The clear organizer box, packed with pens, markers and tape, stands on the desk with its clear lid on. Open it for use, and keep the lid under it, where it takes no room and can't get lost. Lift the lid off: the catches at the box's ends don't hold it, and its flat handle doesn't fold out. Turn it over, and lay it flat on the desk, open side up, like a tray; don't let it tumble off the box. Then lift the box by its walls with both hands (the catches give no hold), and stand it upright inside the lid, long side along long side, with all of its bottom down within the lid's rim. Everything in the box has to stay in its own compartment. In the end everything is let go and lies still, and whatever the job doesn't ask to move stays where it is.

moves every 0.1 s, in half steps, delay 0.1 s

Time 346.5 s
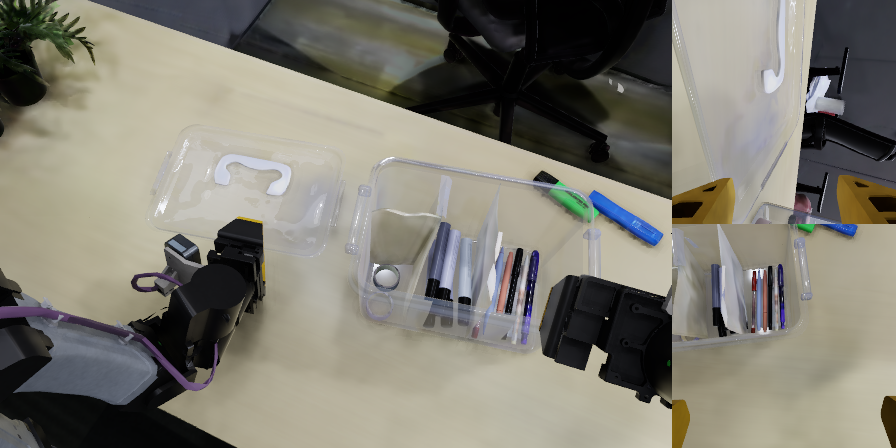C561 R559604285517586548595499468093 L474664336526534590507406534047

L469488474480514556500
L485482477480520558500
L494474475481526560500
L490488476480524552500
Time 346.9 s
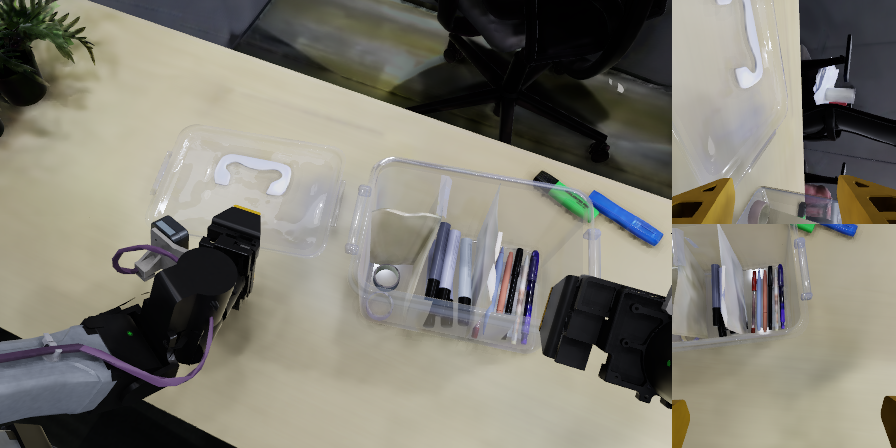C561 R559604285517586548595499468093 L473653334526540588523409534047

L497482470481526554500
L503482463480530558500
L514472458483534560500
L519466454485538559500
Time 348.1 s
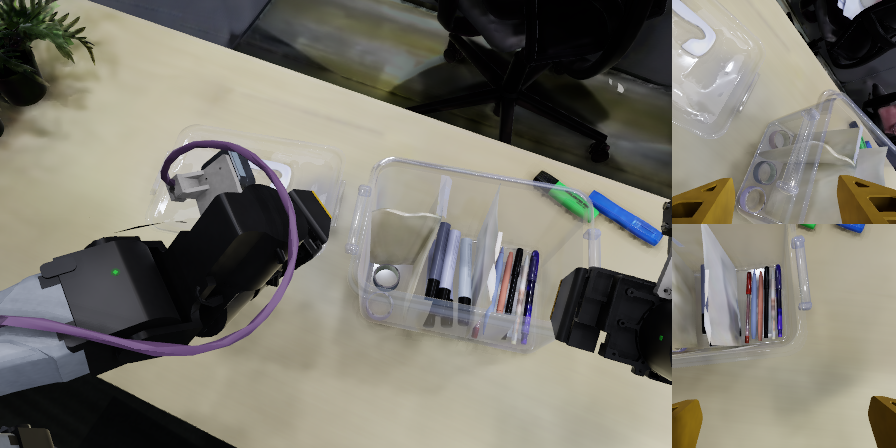C561 R564614291514587547595501469078 L490630324533562571577439517047

R540558561509490501490 L513522469490526549500
R536560564511490501490 L513526469489526552500
R532548557511490501495 L508530472490524549500
R528546552511490501491 L509532474488526550500
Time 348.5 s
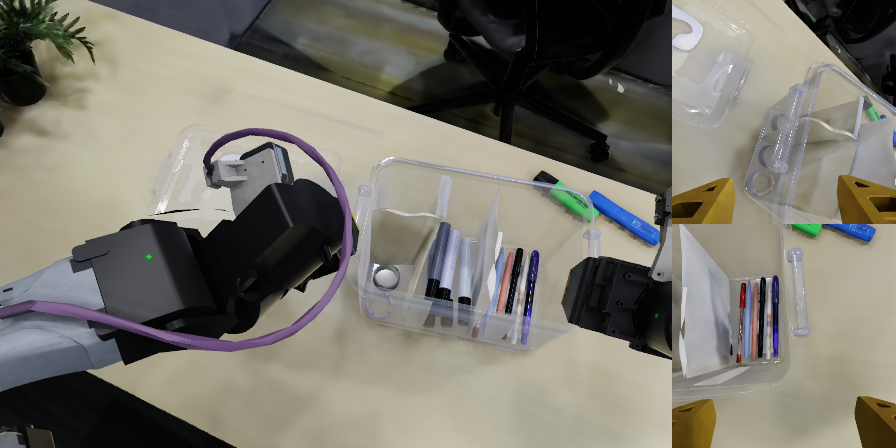C561 R569624299511587548596503472066 L497628321533568566586450508047

R525538549511490501491 L503534476490526549500
R519538542511492501495 L504532478489524547500
R514536538509492503493 L504536478490526549500
R509532531507492504493 L502538480490526549500
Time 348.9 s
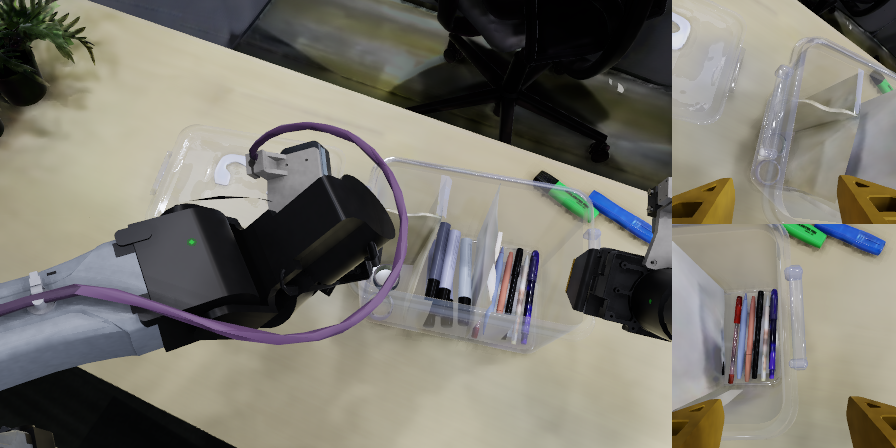C561 R573631305509586551597504475056 L502629319530573561593462499047

R509526529507494504500 L499538484491524547500
R506520521505494503500 L491538484491518540500
R504516513505496503500 L487536485491516538500
R503514510505496503500 L486534488493516538500
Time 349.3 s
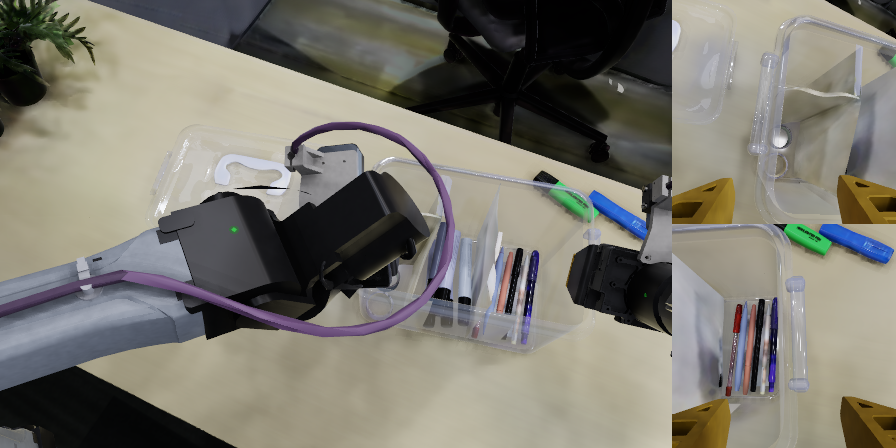C561 R574634308508585553597506477052 L506630319527577558596473490047

R500514508503496503500 L488534489493518538500
R500514508 L488538489493518538500
R500514508 L490538488491518538500
R500514508 L486534488492514534500
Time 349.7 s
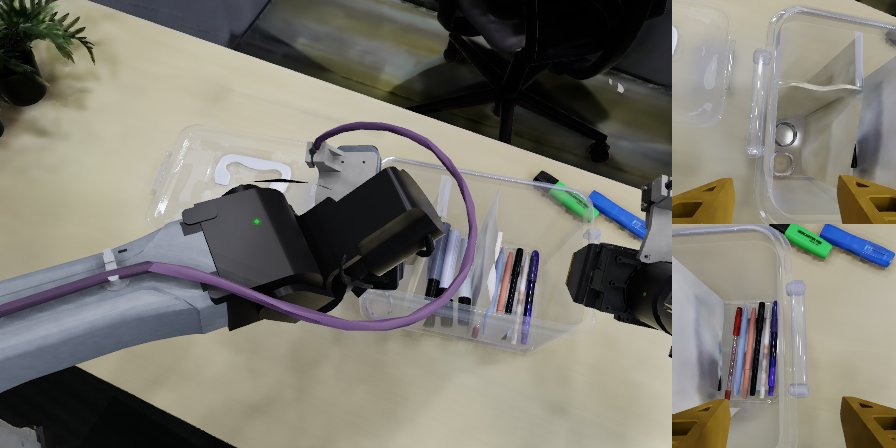C561 R574634309508584554597506477052 L508632319525579556597481484047

R500514506 L481530487492510528500
R499514504 L474528485493506525500
R499512504 L475526487492504523500
R499512504 L475526487494504521500
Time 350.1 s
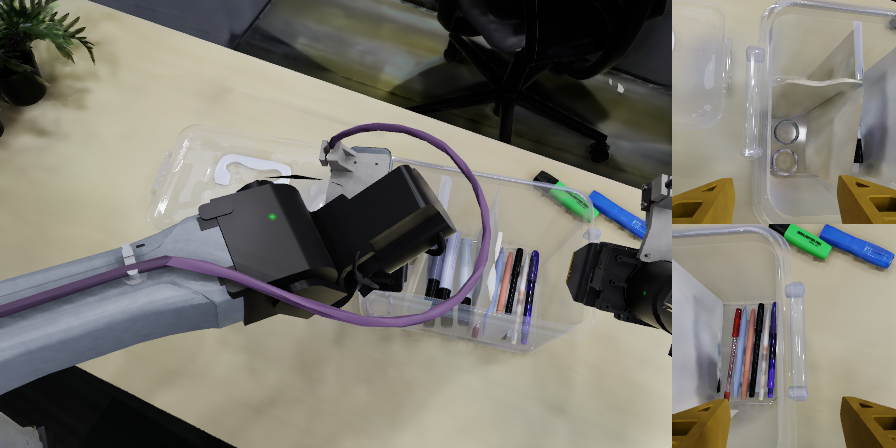C561 R574634309508584554597506477052 L509632319523581555597485481047

R499512502 L476524489494504521500
R501508502 L478522490493502519500
L481520491495502516500
L486514494495500512500
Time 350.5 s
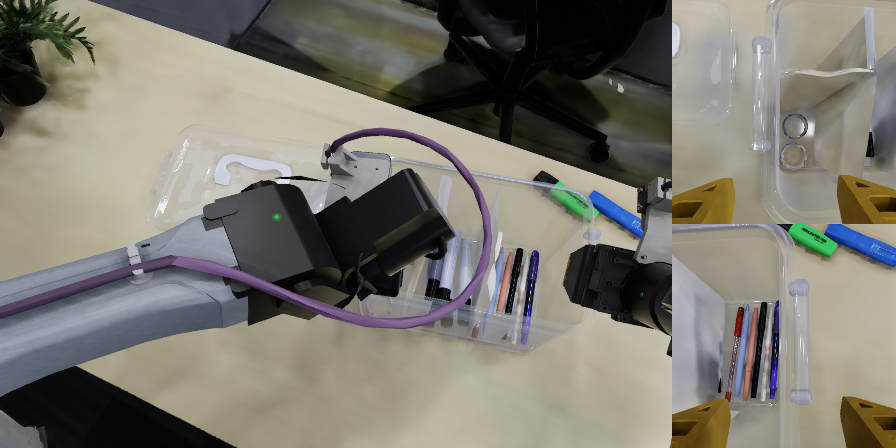C561 R574636310506584554597507479052 L507634318520583553597490480047

L490506495498500507500
L495500497
hold
hold
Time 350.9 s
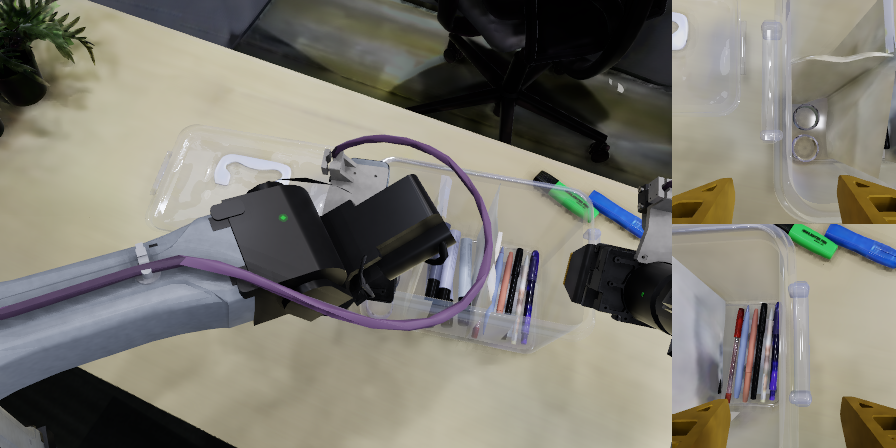C561 R574636310506584554597507479052 L505636317516584551598494479047

L501498504
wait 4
R502518514 L506518521
R502538529500502500500 L514538540501502498500
R504558541 L521556554
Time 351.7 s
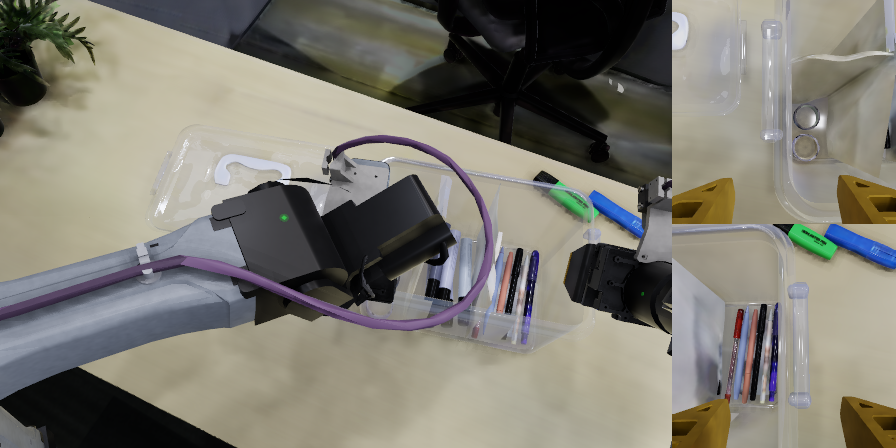C561 R575637311506584554597507479052 L506636318516584551598495479047

R506568546500506500500 L523570562501506496500
R503550543501506498495 L519564549501506496495
R503532537503506497495 L521550533501506496495
R506514525505508494493 L519530519502506493493
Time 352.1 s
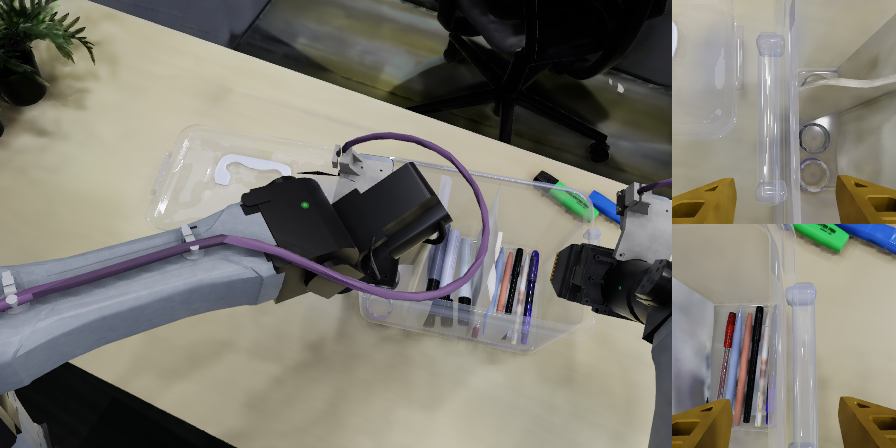C561 R575648316504585553597509479048 L507645325515585551598496478044

R506508519503506495493 L515522516502504493493
R502506512501506496493 L508518512500502494493
R499506509499506498493 L503518510499500496493
R497504505499504498493 L502518508499500496493
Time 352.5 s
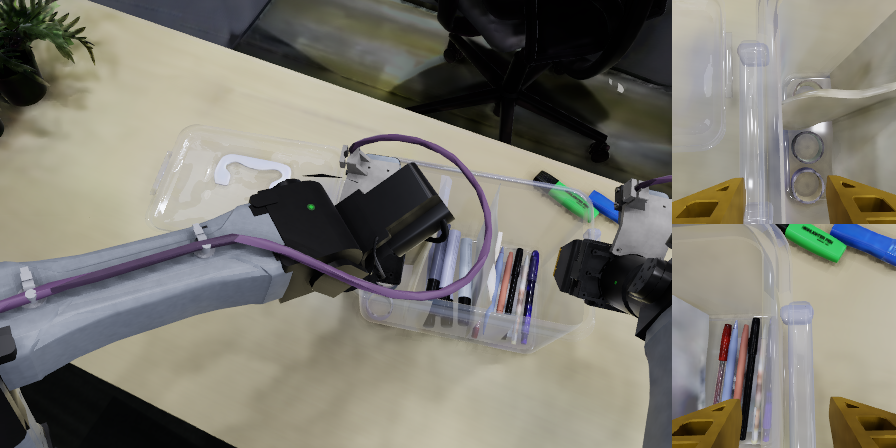C561 R576649318505583555597508478039 L509646327517584552597495476035

R497504503498504499493 L500518506498500499493
R496506501498504499493 L500518506498500499493
R496506501498504499493 L500518506498500499493
R496504501498504499493 L499516504498500499493
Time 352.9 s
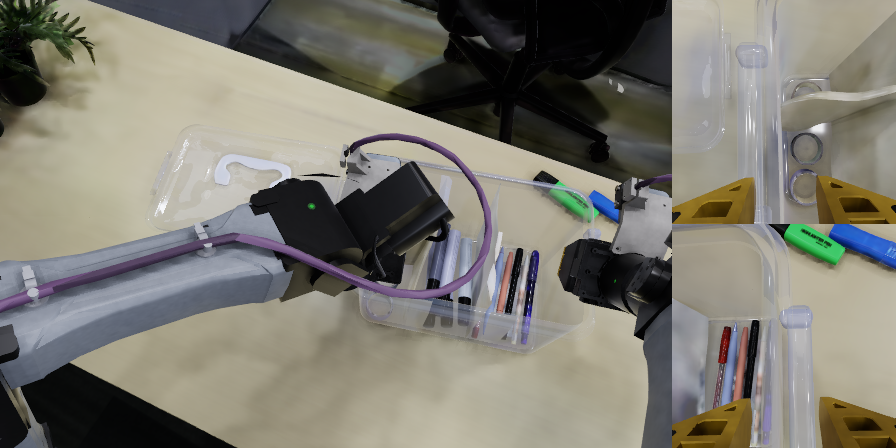C561 R576649318506583555597508477028 L509647327518584552597494477025

R498502501498504499493 L501510502499500498493
R500500500500502500493 L502502501499502498493
R502500499500502500493 L502500501501500498493
R502500499500500500493 L501498502502500499494
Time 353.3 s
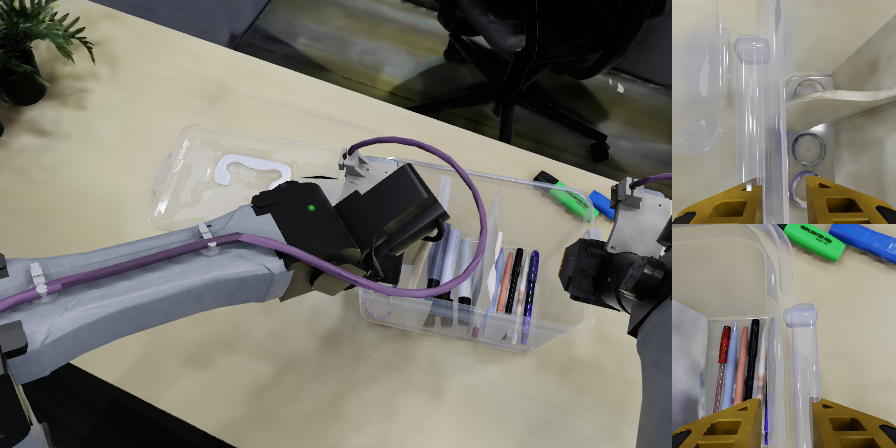C561 R576649319507584554597507476018 L509649328518584551597493476015

R502500499500500500493 L498498501500500500495
R500500500500500500494 L498498501500500500495
R500500500500500500495 L498496501500500500495
R500500500500500500495 L499498498500500500495
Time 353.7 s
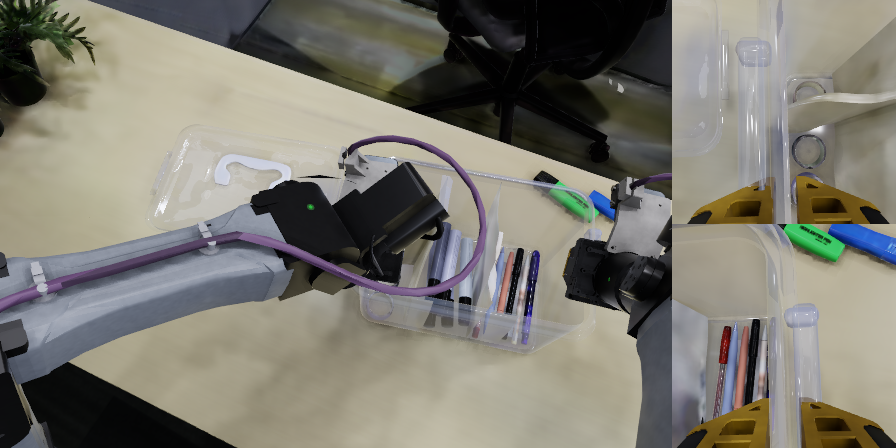C561 R576649319507584554597507476008 L509649328518584551597493477004

R502500499500500500495 L501498498
R504500499 L501496498
L501498498
L501498498500500500507
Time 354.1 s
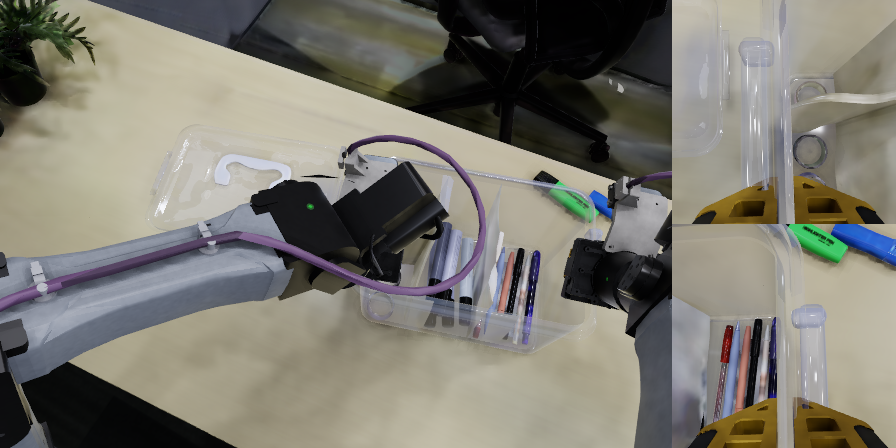C561 R575649319507584554597506477003 L509649328518584551597493477003

R502494499501502502507 L499492498
R502488499 L499486498
R502474499 L499472498
R502460499 L499458498
R502442499 L498440501
R503426503 L499426502
R504422507 L502424506
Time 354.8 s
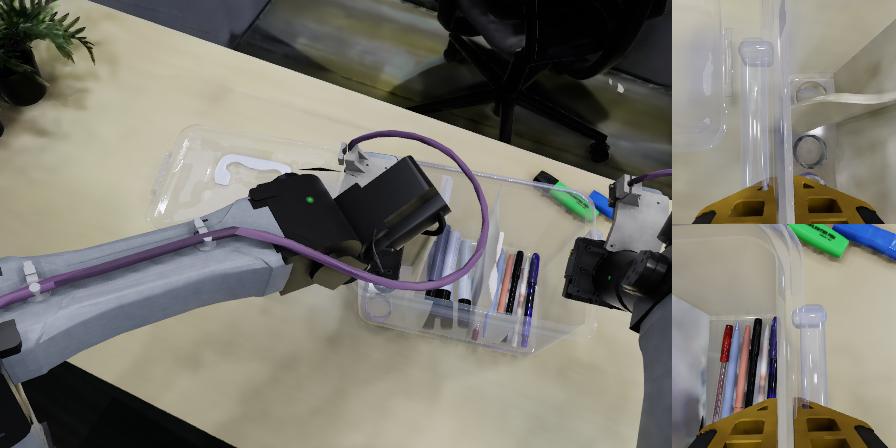C561 R575647318506585552597507477003 L509646327517585550597494476003

R502426508 L501430504
R502444506 L501446502
R504458505 L501460502
R504466505506502498500 L501468502
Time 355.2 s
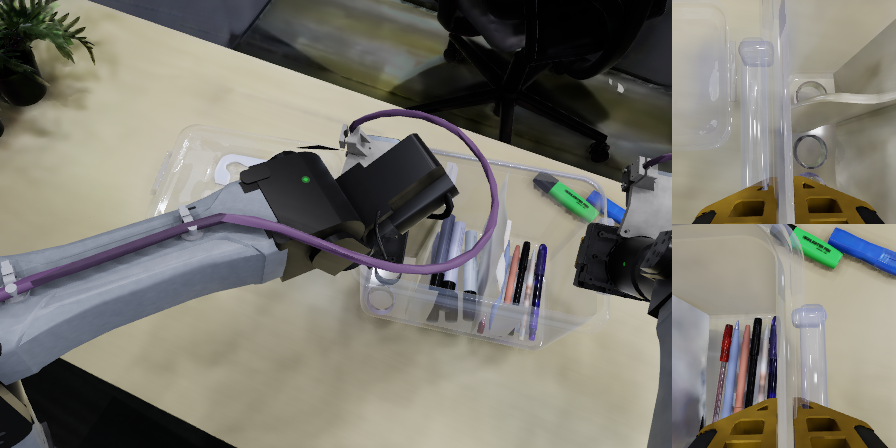C561 R575641318506585552597507477003 L509640328517585550597494476003

R504466507506502498500 L501470504
R504466507508502498500 L502470506505498496500
R507464508508502498500 L502468508505498496500
R505468509508502498500 L502472508505498496500
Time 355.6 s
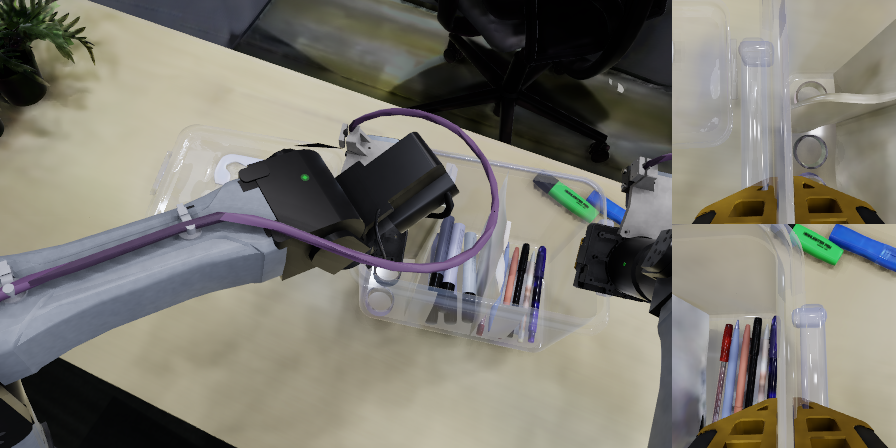C561 R575641318506586551597507477003 L509640327517586549597494476003

R505474509508502498500 L502478506505498496500
R502484508506500500500 L501486504
R501490504 L499490502
R502490506 L499492502
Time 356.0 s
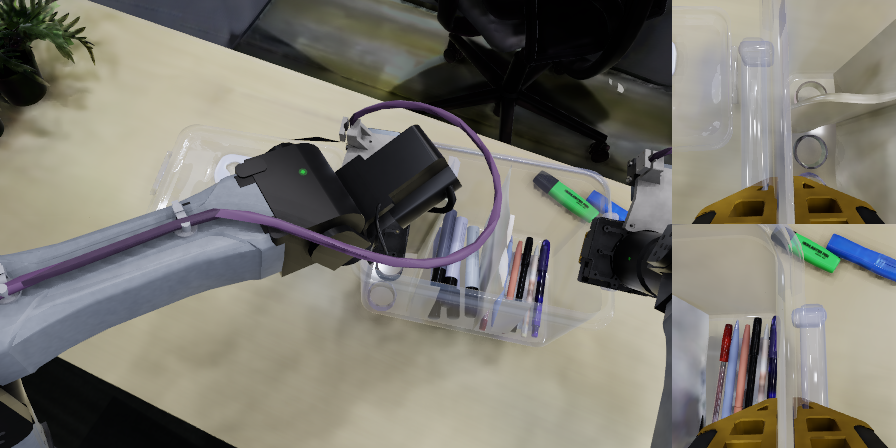C561 R575638318507585552597507477003 L509637328517585550597494476003

R499490504 L499492502
R499490504 L501492502
R499492504 L499492502
R501492504 L500494500
R499494502 L498496501
R501494502 L500496500
R501496502 L498496501
R501496502 L498496501
R501494502 L498496501
R501494502
R499496502
R499496502
R501496502
R501496502
hold
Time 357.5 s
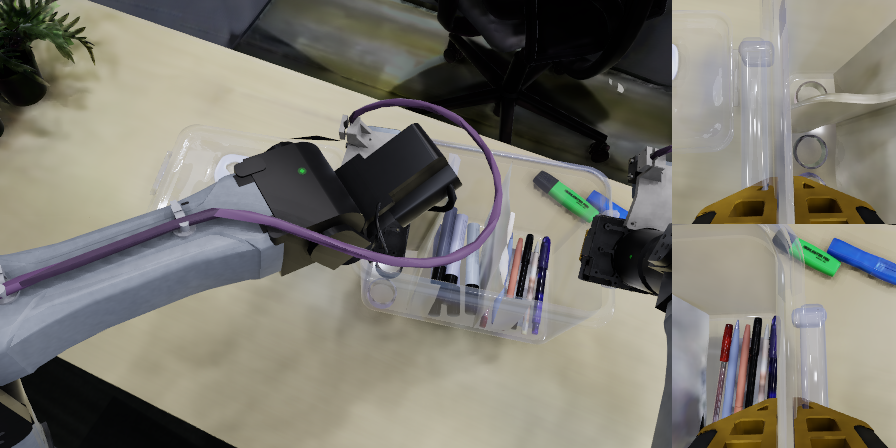C561 R575638319506585553597507477003 L509637328517584551597494477003

hold
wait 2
R487496506 L487498506
R473494515 L474496512
R449492526 L450494522
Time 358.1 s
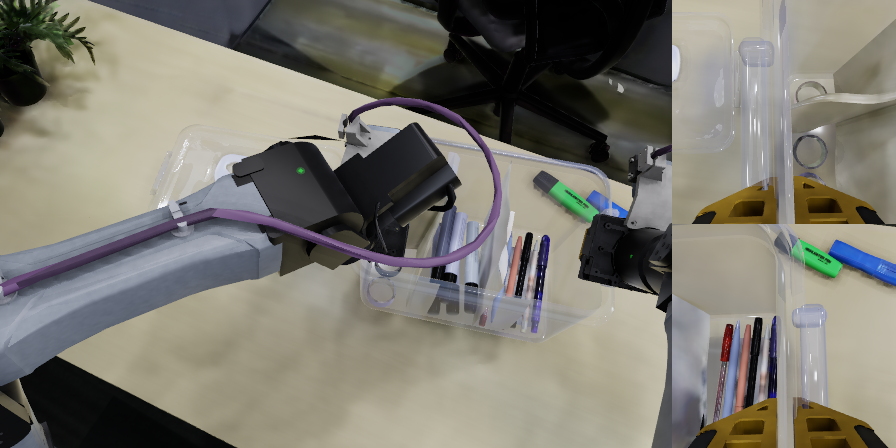C561 R574637319505584554597508478003 L509636328517584552597494477003

R430490536 L429492534
R440490531499504496500 L439494531
R444488530498506494500 L441496533
R444490528497506490500 L447502533496504495500
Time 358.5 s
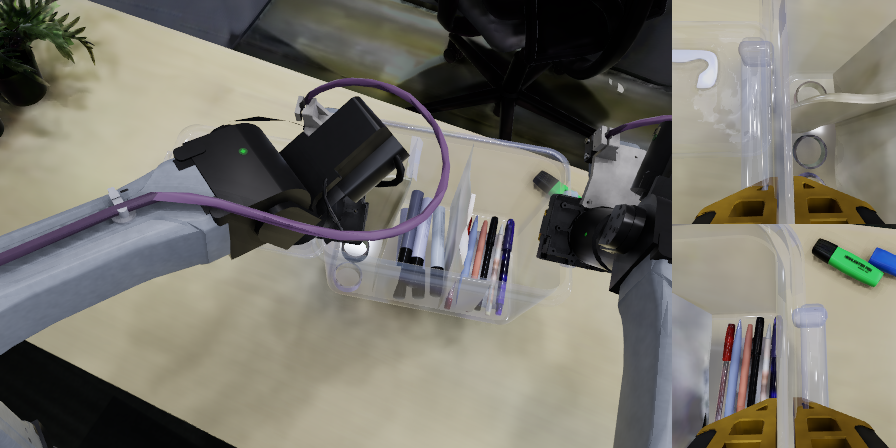C561 R563636326501584555597511480003 L497634333515584553598496479003

R437494532497506490500 L440506535494504495500
R456496522497508490500 L456506526494504495500
R458498526497508490500 L452508529496504495500
R449500532497504490500 L451512532496504495500
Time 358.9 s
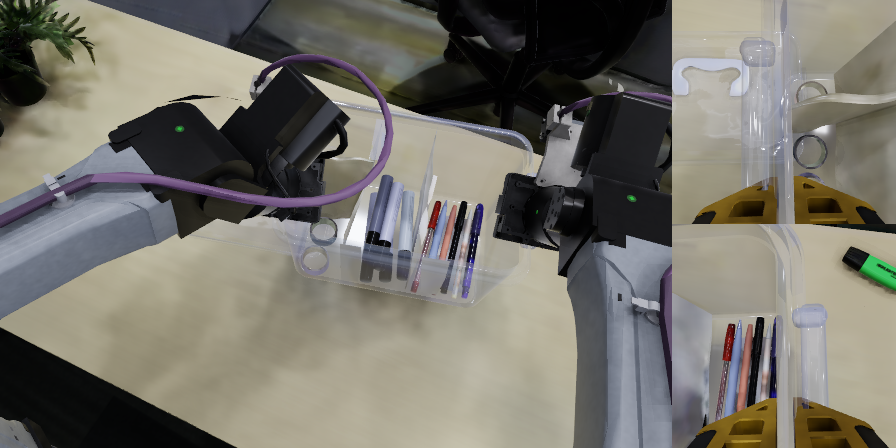C561 R553635330502583555597511480003 L487632338514583553598496479003

R438504538495504491500 L438514538494504495500
R457510530494504494500 L452516529493504498500
R453518531494504494500 L450522528491504499500
R445524532491504492500 L448528528491504497500
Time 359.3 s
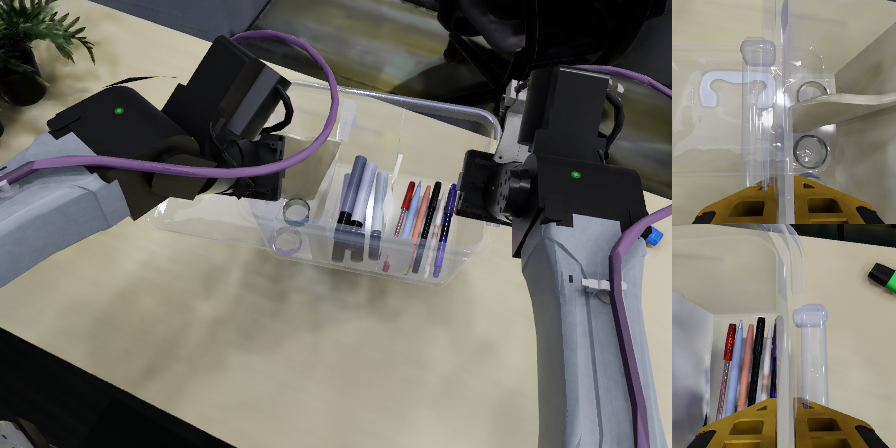C561 R543632336502582557598511481003 L477630344515582555598495480003

R435524539491504492500 L435530533491504497500
R453522531491504492500 L447526527491502499500
R455520531493506492500 L449524526493504498500
R449520530493504490500 L451526530493504496500
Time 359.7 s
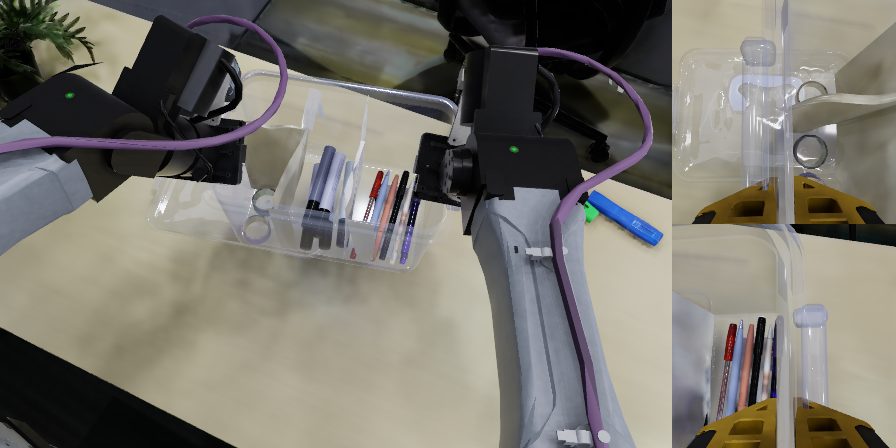C561 R532632341501583556598511482004 L466631348514583554598495481003

R436522538493504490500 L435528535493504496500
R454524529493506492500 L449526526493504498500
R454526529493506490500 L451528525493504496500
R448526528493506490500 L452530529492506494500
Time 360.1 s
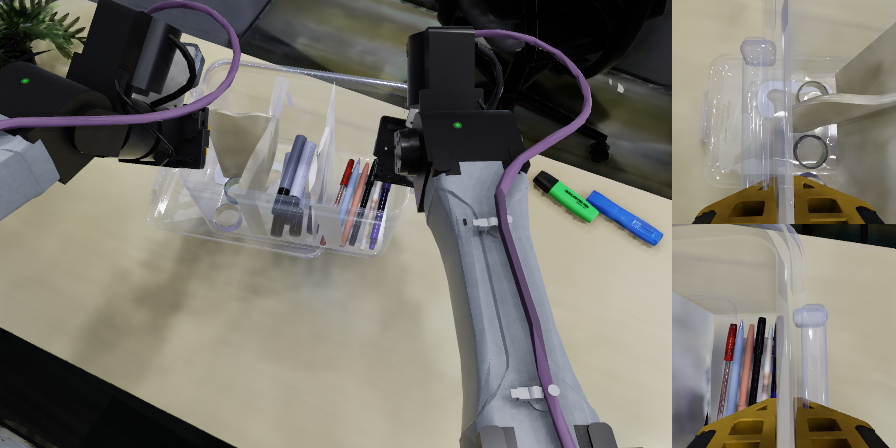C561 R522633347500583556598511483004 L456631353513583554598496482003

R436528538495506489500 L438532538494506494500
R458530527495508489500 L454532529493506496500
R463534524493508490500 L460538527492506494500
R469534520492508488500 L469540528492508494500
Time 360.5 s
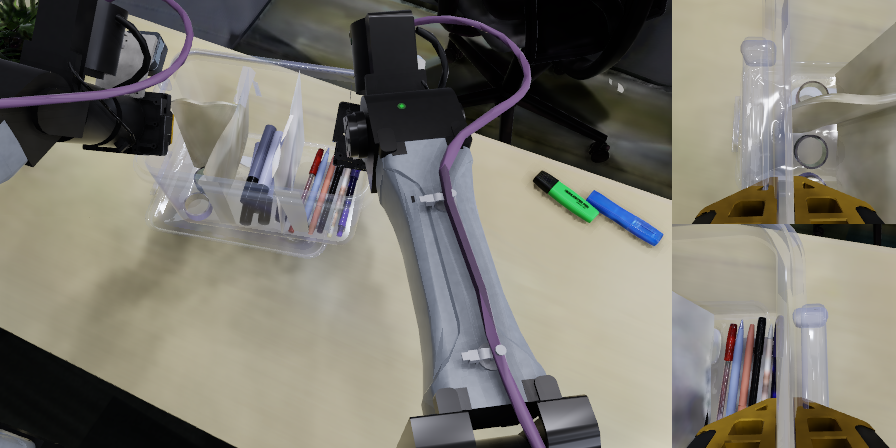C561 R511634352499583556598512485004 L445632358512583555599497483003

R465534523494508487500 L468544531491508492500
R469538520492510488500 L471546530492508494500
R486538510491510486500 L491548524491508492500
R496540507491510486500 L501552523491510490500
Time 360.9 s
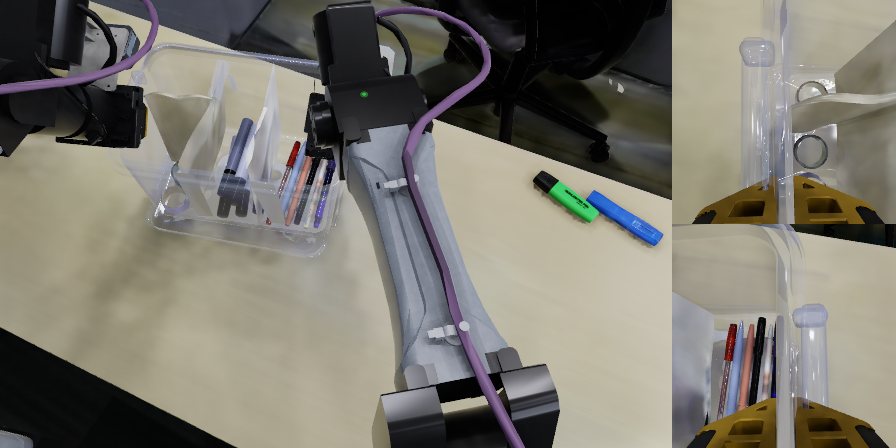C561 R503634356497582557598513486004 L437631360510583555599498485003

R501542504491510486500 L505554524491510490500
R497544505491510486500 L503556524491510490500
R496544507491510486500 L501556523491510490500
R496542507493510485500 L501554523491510490500
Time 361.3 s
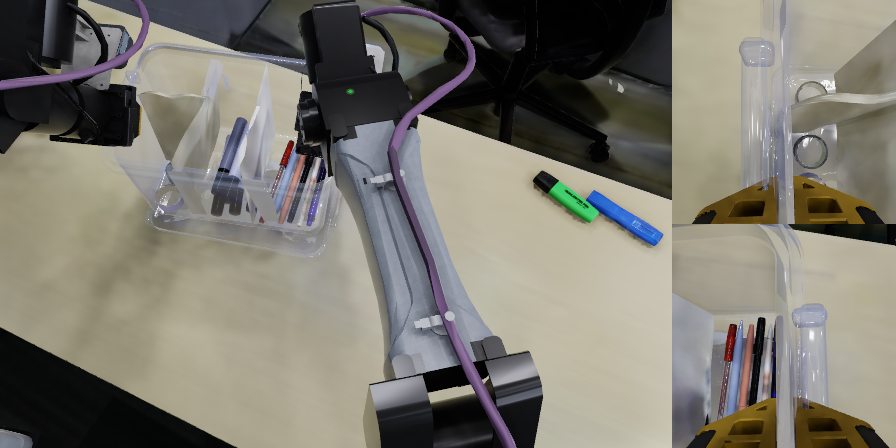C561 R501636358498583556598513486004 L435633362511583555599497484003

R497542505493510485500 L503552522491510492500
R499542504493510485500 L503552522491510490500
R502538506493508485500 L506550521493508490500
R504536505493508485500 L510548520493508490500
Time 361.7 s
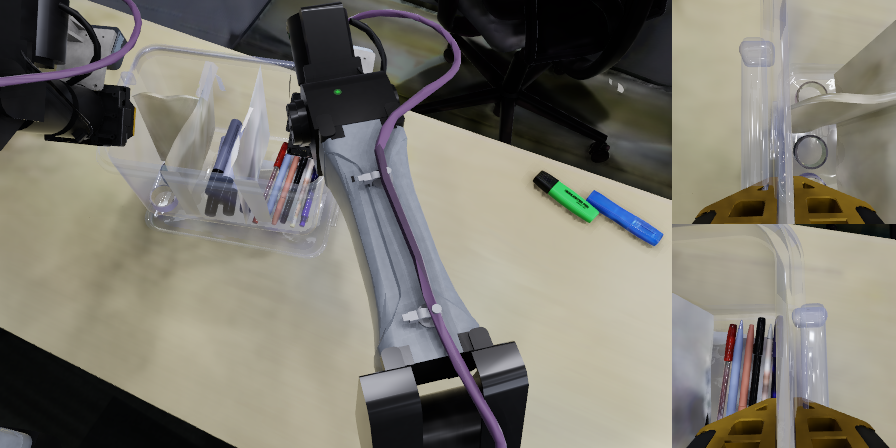C561 R499637358498583556598513485004 L433634363511583555599498484003

R509534503493508485500 L514546517493508490500
R511532501493508485500 L515546514491508490500
R512534498493508485500 L517546514491508490500
R512534498493508485500 L515546514491508490500
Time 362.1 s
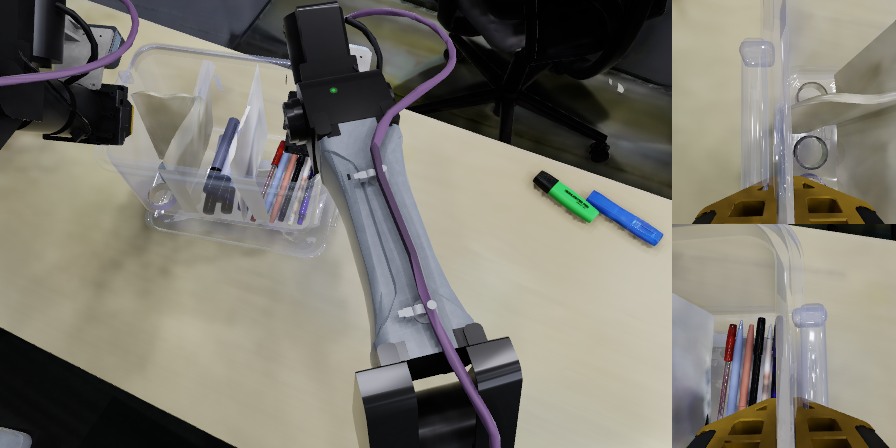C561 R498638359498583556598513485004 L432635364511583555599497484003

R510530497493508485500 L514542510491508492500
R510522497496506487500 L511528503494506494500
R510508499499504490500 L506510498496502495500
R509500501501502491500 L504496499
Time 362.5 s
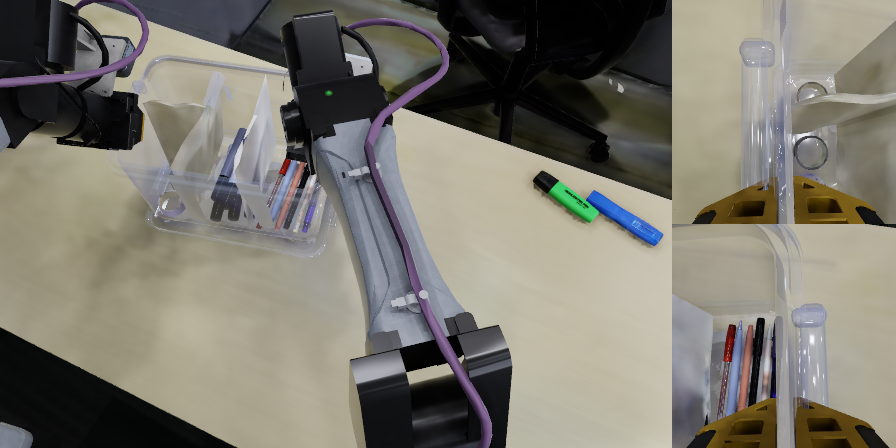C561 R499642359503585553598509481004 L433641365515584552598494481003

R507498502502500493500 L504494499
R504498501 L504494499
L504494499
L504494499
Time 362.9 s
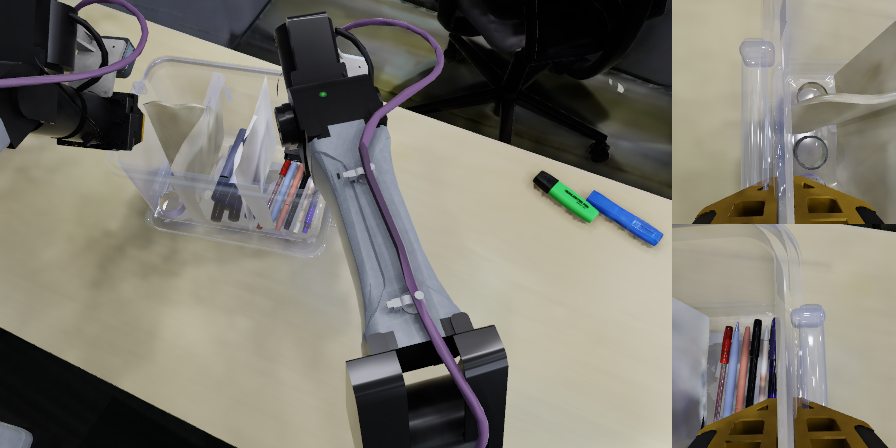C561 R499642359505584553598506480003 L433641365515584551598494481003

L504494499
L504494499
L504494499
L504494499
L504494499
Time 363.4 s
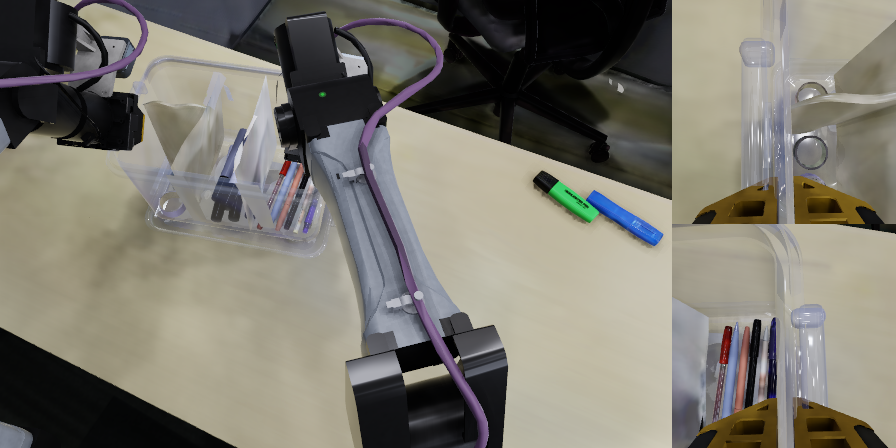C561 R499642359506584553598506481003 L433641365515584551598494481003

L504496499
L504494499
L504496499
L504496499
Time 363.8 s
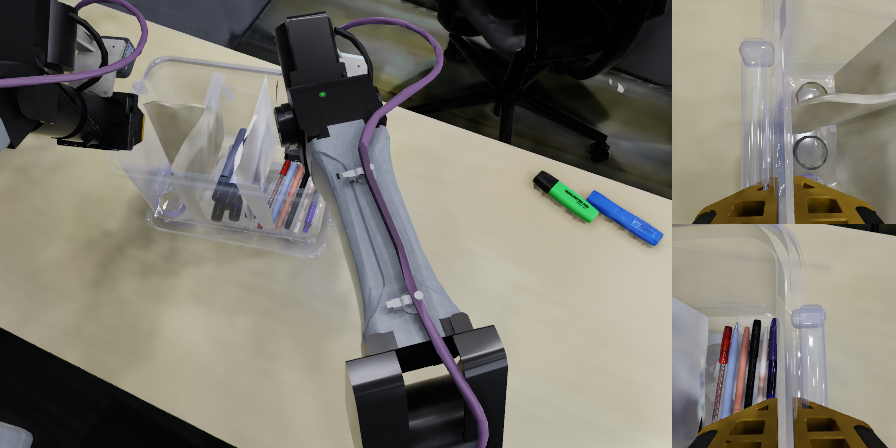C561 R500642359506584554598505481003 L433641365515584551598494481003

L504496499
L502496499
L502496499
L502496499
L502496499
R501506498501502502500 L505504503500502500500
R503514497501504502500 L507510504502504499500
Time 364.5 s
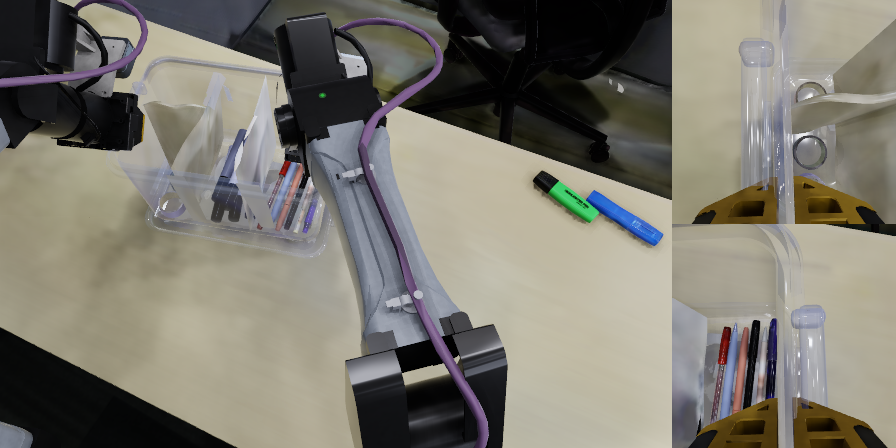C561 R500642359506584554598505482003 L433641365515585551598493481003

R503520495 L506520505
R505524494 L506526506
R505530496 L506536506
R505532496 L506540506
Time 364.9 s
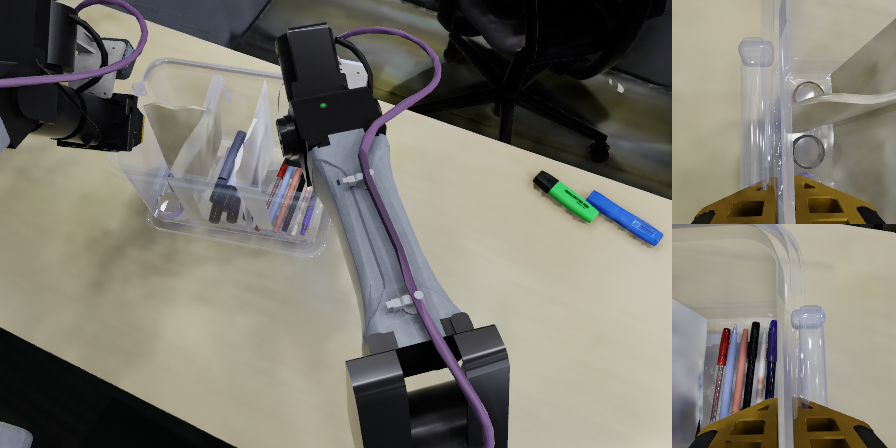C561 R499644359505583555598507482003 L433642365515585551598494481004

R505530496 L504538507
R505524496 L505532509
R505516496498504499516 L507524508504504499515
R506514494496504499516 L506522506504504499515
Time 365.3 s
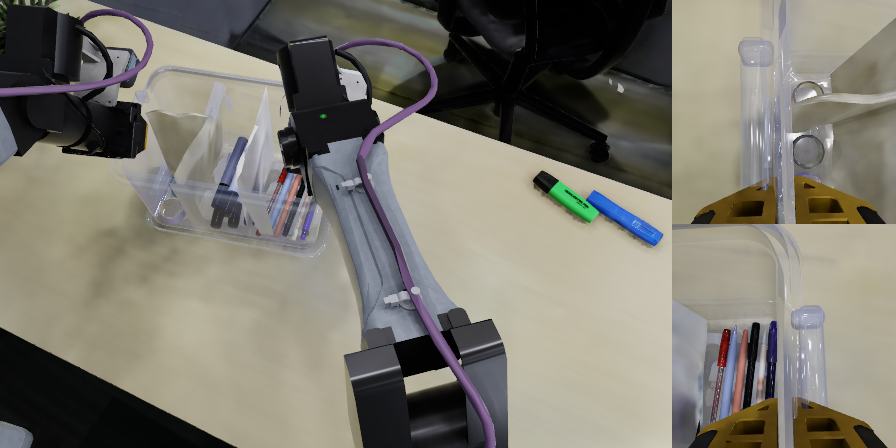C561 R499647359505583556598507481006 L433645365516585550598493481006

R505514490493504498510 L500522506502502501509
R505518484489502497500 L492526502500500508500
R507520481489500497500 L490528501501500510500
R506520479487500498500 L488528502501500510500
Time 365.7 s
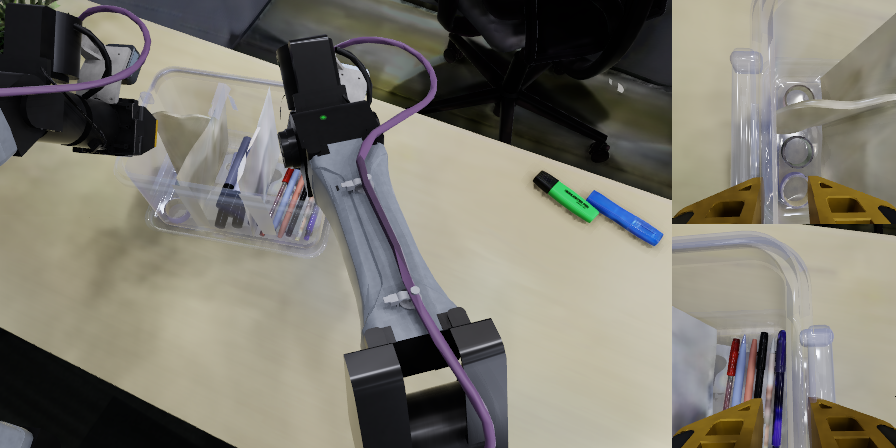C561 R499647361505581558598508480018 L435644366521583551597488480017

R504510474487500498521 L486518494499500511521
R505500467489500497521 L483506484497500511521
R501474456491500497510 L479478471497500511511
R498448444493500498500 L472454456497500511500
